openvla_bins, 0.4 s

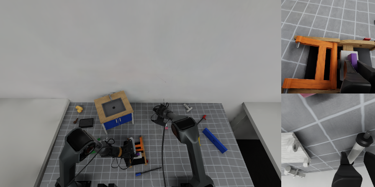R 168 148 1096, 20 20 96, -92 -31 25, 34. L -30 374 898, 66 39 64, 15 77 -62, 10. Camera 965, 0 -63 -78

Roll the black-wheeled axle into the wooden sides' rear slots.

128 129 128 127 128 127 0 128 128 128 128 128 128 0
